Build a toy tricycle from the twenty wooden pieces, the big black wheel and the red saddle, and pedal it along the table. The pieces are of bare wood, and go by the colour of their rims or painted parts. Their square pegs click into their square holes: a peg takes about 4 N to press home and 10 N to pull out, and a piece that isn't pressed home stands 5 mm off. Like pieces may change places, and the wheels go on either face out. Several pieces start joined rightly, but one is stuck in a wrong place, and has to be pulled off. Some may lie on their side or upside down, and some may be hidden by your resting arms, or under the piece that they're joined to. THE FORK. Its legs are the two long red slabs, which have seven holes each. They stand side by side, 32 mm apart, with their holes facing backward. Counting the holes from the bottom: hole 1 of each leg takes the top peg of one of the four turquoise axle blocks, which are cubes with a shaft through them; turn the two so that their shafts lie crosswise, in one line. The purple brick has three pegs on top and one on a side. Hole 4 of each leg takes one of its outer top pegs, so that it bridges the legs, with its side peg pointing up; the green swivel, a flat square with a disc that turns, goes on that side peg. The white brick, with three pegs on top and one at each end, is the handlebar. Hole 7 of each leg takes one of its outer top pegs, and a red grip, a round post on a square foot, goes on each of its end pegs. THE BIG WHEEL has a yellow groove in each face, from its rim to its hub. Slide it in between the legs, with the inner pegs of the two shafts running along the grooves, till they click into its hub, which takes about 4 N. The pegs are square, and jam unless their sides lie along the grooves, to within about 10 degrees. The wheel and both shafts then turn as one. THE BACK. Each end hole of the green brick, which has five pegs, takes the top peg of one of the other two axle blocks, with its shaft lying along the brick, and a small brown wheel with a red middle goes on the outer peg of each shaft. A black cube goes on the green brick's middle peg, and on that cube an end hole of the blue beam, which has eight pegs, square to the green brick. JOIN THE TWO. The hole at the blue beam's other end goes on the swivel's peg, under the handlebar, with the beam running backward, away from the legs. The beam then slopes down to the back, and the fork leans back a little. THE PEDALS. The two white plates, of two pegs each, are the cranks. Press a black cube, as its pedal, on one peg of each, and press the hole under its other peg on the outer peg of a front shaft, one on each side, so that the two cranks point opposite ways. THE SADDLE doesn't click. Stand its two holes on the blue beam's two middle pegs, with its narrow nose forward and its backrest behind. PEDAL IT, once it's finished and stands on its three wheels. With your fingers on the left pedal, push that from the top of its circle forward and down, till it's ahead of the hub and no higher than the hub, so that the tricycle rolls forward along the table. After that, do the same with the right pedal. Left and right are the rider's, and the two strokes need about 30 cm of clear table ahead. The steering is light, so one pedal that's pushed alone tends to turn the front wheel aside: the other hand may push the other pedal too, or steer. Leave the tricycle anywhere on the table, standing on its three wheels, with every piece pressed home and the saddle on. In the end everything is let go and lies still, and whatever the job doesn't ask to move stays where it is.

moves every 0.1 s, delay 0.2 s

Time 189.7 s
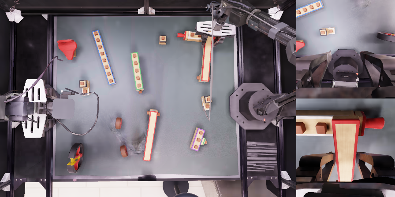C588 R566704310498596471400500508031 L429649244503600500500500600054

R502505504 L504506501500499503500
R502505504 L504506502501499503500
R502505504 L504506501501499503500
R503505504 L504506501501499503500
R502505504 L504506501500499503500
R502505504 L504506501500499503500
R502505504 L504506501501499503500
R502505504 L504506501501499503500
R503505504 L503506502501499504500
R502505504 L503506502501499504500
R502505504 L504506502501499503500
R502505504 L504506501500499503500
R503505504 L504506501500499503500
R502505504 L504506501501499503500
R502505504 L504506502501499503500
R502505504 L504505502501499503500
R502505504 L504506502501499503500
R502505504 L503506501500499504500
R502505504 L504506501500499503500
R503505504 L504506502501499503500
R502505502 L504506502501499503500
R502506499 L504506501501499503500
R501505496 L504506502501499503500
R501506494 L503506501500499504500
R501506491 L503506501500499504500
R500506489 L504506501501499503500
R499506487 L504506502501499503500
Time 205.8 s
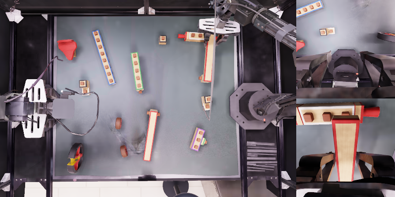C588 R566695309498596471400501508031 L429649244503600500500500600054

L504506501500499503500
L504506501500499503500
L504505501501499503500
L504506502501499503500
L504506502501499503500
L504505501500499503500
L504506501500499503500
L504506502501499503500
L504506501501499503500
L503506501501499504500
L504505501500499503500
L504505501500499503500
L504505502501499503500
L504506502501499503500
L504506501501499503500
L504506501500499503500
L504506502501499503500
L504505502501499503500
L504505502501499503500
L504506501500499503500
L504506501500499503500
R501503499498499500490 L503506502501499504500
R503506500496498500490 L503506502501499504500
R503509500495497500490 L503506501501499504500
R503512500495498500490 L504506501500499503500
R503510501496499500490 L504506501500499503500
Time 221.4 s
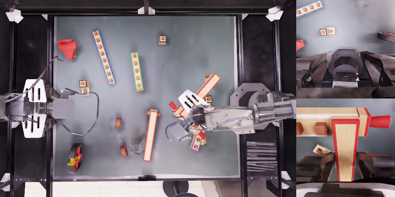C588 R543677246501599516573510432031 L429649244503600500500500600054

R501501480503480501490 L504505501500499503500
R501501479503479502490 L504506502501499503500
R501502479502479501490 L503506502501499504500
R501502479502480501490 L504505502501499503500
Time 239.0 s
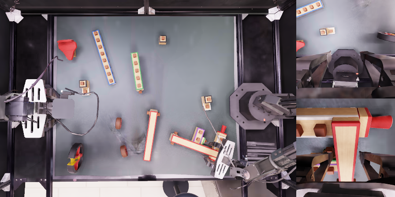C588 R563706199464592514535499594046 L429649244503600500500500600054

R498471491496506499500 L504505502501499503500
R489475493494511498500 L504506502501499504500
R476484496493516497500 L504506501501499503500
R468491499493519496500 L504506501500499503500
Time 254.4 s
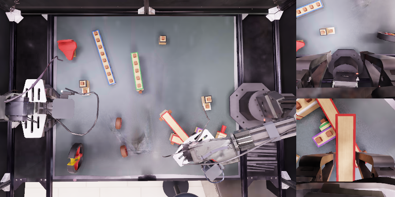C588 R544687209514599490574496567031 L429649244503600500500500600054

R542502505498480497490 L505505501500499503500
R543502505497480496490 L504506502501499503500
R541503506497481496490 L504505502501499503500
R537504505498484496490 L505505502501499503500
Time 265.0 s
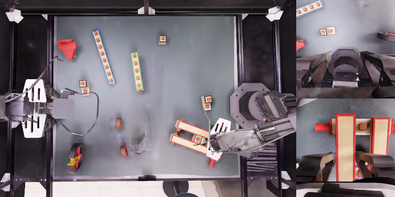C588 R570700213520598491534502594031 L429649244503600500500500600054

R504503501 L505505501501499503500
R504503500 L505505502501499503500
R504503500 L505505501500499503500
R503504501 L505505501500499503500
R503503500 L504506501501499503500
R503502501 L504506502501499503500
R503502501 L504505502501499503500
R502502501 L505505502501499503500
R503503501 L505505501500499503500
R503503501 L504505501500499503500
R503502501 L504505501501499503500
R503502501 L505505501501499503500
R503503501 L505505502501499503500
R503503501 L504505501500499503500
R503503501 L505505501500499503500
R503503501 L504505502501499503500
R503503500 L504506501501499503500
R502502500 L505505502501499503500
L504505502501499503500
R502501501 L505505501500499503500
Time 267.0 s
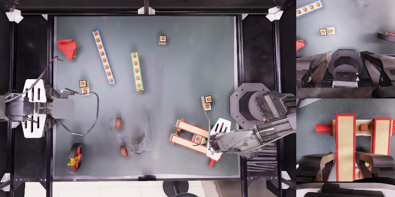C588 R571700213521597491534501594031 L429649244503600500500500600054

R502501501 L504505501500499503500
L505505501501499503500
L505505502501499503500
L504505502501499503500
L505505501500499503500
L505505501500499503500
L504505502501499503500
L504506502501499503500
R500501499 L505505502501499503500
R498500499 L504505502501499503500
R497500499 L504506501500499503500
R495499498 L504506501500499503500
R495498498 L505505502501499503500
R496498498 L504505502501499503500
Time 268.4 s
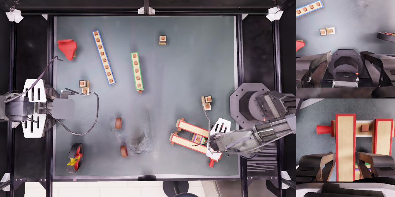C588 R571701214522597492534500594031 L429649244503600500500500600054

R497498499 L505505501501499503500
R497498498 L505505502501499503500
R497499499 L504506501500499504500
R497499499 L504506501500499503500
R497499499 L505505502501499503500
R497498499 L504505502501499503500
R497498499 L504505502501499503500
R497498499 L504505501500499503500
R497498499 L504505501500499503500
R497498499 L504506502501499503500
R498499499 L504505502501499503500
R497499499 L505505502501499503500
R498499499 L504505501500499503500
R498499499 L505505502501499503500
R498499499 L505505502501499503500
R498499499 L504506501500499503500
R498499499 L504505501500499503500
R498499499 L504505502501499503500
R498499499 L504505501501499503500
R498499499 L504505501500499503500
R498499499 L504505501500499503500
L504505501501499503500
L505505502501499503500
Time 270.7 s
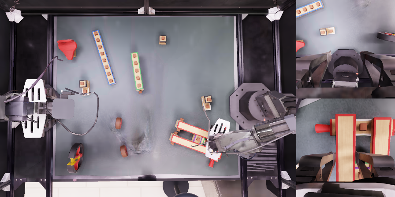C588 R570701213522597492534500594031 L429649244503600500500500600054

R499501500 L504505502501499503500
R498503500 L504505501500499503500
R499505500 L504505501500499503500
R499506500 L504505502501499503500
R500507500 L505505502501499503500
R501507501 L504505501501499503500
R502506501 L505505502501499503500
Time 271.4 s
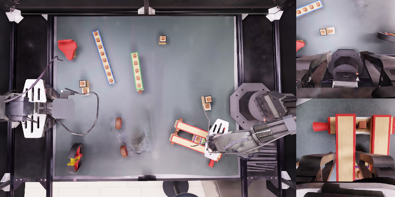C588 R569702213521597492534500594031 L429649244503600500500500600054

R503505502 L504506502501499503500
R504505503 L504505501500499503500
R504505503 L504505501500499503500
R504505502 L505505502501499503500
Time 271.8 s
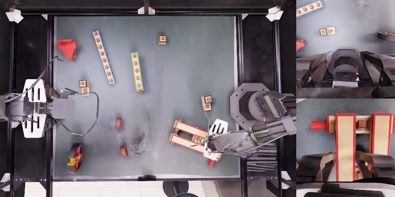C588 R569703213521597492534501594031 L429649244503600500500500600054

R504505503 L505505502501499503500
R504505502 L505505502501499503500
R504505502 L504505501500499503500
R505505502 L505505502501499503500
R504505502 L504505501501499503500
R504505503 L504505501500500503500
R504505503 L505505501500499503500
R504505503 L504505502501499503500
R504505502 L505505502501499503500
R504505503 L505505501501499503500
R504505502 L504505501500499503500
R504504502 L505505501500499503500
R504505502 L504505502501499503500
R505505502 L504505502501499503500
R504505503 L504505501501499503500
R504505503 L504505501500499503500
R504505503 L504505502501499503500
R505505502 L505505502501499503500
R504505502 L504505501500499503500
R504505503 L504505501500499503500
R504504502 L504505502501499503500
R504505502 L504505502501499503500
R504505503 L504505502501499503500
R504504502 L505505501500499503500
R505505504 L504505501500499503500
R506505505 L505505502501499503500
R506504506 L504505502501499503500
R506504506 L504505501501499503500
R507504507 L504505502501499503500
R508504508 L504505501500499503500
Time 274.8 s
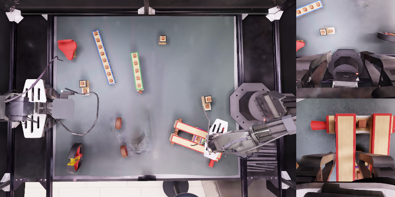C588 R569703213520597491534501594031 L429649244503600500500500600054

R508504508 L505505501500500503500
R508504508 L504505501500499503500
R507504508 L504505502501499503500
R506504507 L505505501501499503500
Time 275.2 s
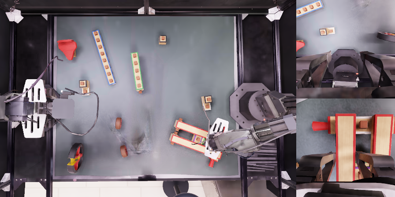C588 R570703213520598491534502594031 L429649244503600500500500600054

R505504507 L505505501501499503500
R505504507 L504505502501499503500
R505503506 L504505502501499503500
R504503507 L505505501500499503500
R504503507 L505505501500499503500
R505503506 L504505502501499503500
R505503506 L504505502501499503500
R504503507 L504505501501499503500
R505504506 L505505502501499503500
R506504507 L505505501500499503500
R505504507 L505505501500499503500
R505503506 L505505501500499503500
R505503506 L505505502501499503500
R505504507 L504505502501499503500
R505504507 L503504501
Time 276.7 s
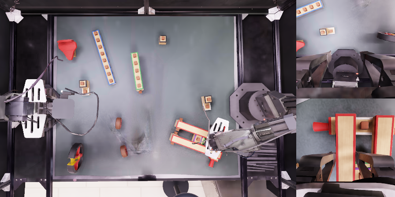C588 R570703213520597491534502594031 L429649244502600500500500600054

R505504507 L503504501
R505504507 L504504501
R505504507 L504504501
R505504507 L503503502
R505504507 L503503501
R505504507 L502502501
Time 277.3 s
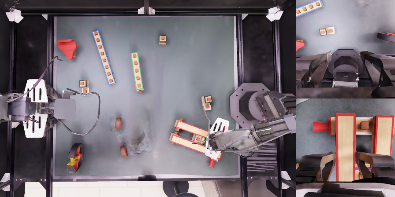C588 R570703213520597491534502594031 L430649244502600500500500600054

R504503506 L502502501
R504503506 L502502501
R504503503 L502502501
R504503501 L502502501
R503502499 L502502501
R503502498 L502502501
R503501495 L502502501
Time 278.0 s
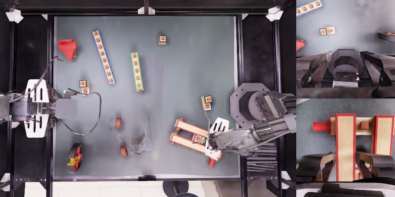C588 R570703214521597491534502594031 L430650244501600500500500600054

R502500493 L502502501
R501500492 L502502501
R500499491 L502502502
R499499492 L502502501
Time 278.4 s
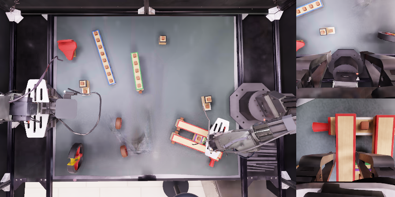C588 R571704213522597492535500594031 L430650244501600500500500600054

R498498493 L501502501
R498498494 L502502501
R499498495 L502502501
R499498496 L502502501
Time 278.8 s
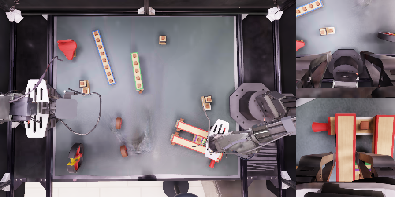C588 R571704212522597493534499594031 L430650244501600500500500600054

R499498496 L502502501
R499498496 L501502501
R499498495 L502502502
R499499495 L502502501
R499498496 L502502501
R500498496 L501502501
R499498496 L502502501
R499498496 L502502501
R499498496 L502502501
R499498496 L502502501
R499498496 L502502501
R499498496 L501502501
R499499496 L502502501
R499499496 L502502501
R499499497 L502502501
R499499497 L502502501
R500500498 L502502501
R500500498 L502502501
L501502501
L502502501
R499501499 L502502501
R499503500 L502502502
R500504500 L502502502
R500504501 L502502501
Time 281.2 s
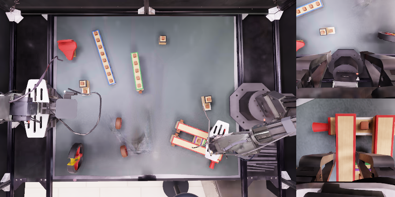C588 R571704211522597492534500594031 L430650244501600500500500600054

R501505501 L502502501
R501506501 L502502501
R502507502 L502502502
R502508502 L502502502
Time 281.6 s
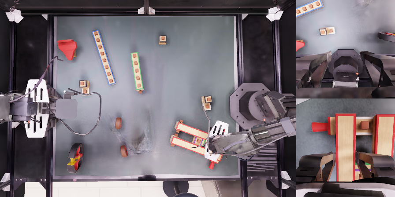C588 R570704211522597492534500594031 L430650244501600500500500600054

R502508502 L502502501
R502509502 L502502501
R502509502 L502502501
R503509503 L502502501
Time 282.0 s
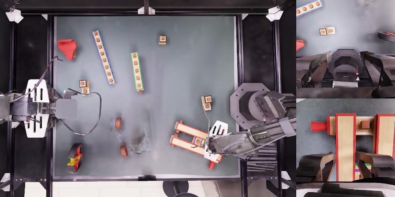C588 R570705211521597491534501594031 L430650244501600500500500600054

R502510503 L502502501
R500500500 L502502501
L501502502
L502502501
L502502501
L502502501
R500501501500500500517 L502502502
R500501500500500500517 L502502501
R501501500500500500515 L502502501
R501501501 L502502501
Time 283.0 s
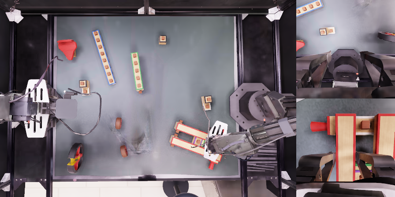C588 R570706211521597491534501594032 L430650244501600500500500600054

L502502502
L502502501
L502502501
L501502501
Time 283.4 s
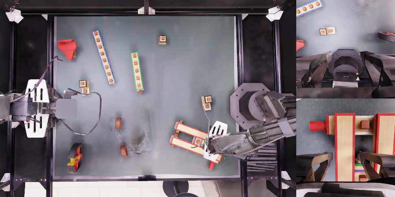C588 R570706210521597491534501594047 L430650244501600500500500600054

R501501502 L502502501
R501501502 L502502501
R501501502 L502502502
L502502501
R502501502 L502502501
R501500501 L502502501
L502502501
L502502501
L502502501
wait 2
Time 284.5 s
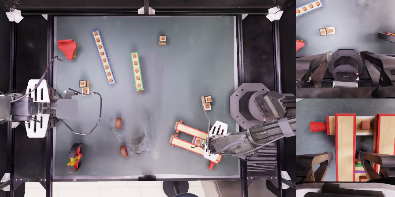C588 R570706211521597491534501594047 L430650244501600500500500600054

hold
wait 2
R499496500
R498491501
R494480503500500501507
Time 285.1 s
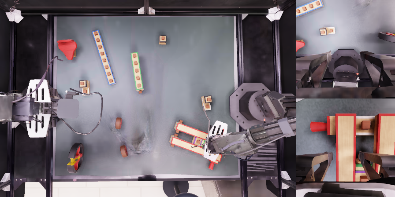C588 R570706211521597491534501594047 L430650244500600500500500600054

R490470504500501502507
R485470514501505502500
R480474525503509503500
R485485520503508503500
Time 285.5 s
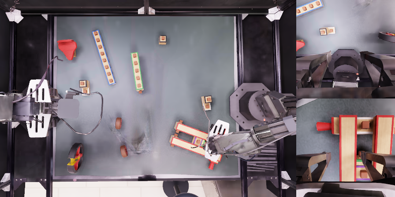C588 R569700212522597492535500594052 L430650244500600500500500600054

R484492523503509504500
R483497528504511504500
R482498532505513504500
R481500534505514505500
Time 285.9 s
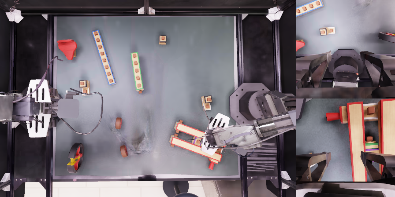C588 R565695220519598493544498590053 L430650244500600500500500600054

R480500536505514505500
R481501534505514505500
R481501535505514504500
R480501536505514504500
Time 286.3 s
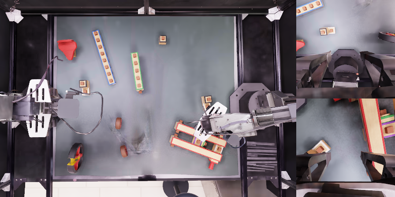C588 R559696232514599496558495581053 L430650244500600500500500600054

R481501533505513504500
R480501535505513504500
R479501536506513505500
R481501535505513504500
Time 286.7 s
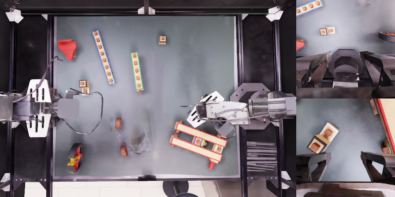C588 R554697244510599500571493570053 L430650244500600500500500600054

R481501535505513504500
R480501537506514504500
R480501535506513505500
R480501536506513505500
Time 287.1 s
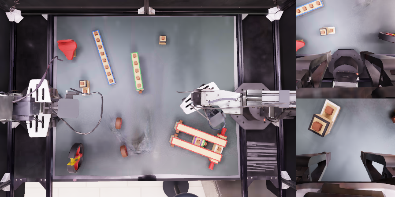C588 R549697256507600504582492557053 L430650244500600500500500600054

R480501538506514505500
R481501536505513504500
R480500536505513504500
R479500538506514504500
